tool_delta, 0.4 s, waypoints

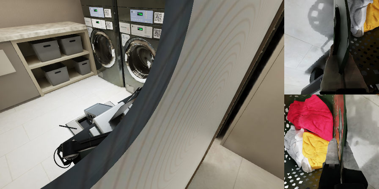R 196 855 610, 54 84 6, -11 14 -98, 3. L 223 846 890, -4 100 -9, -11 -9 -99, 3. Camera 1182, 0 59 81, 100 0 0

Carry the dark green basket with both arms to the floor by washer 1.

R502504502501501500497 L504499503500502500497
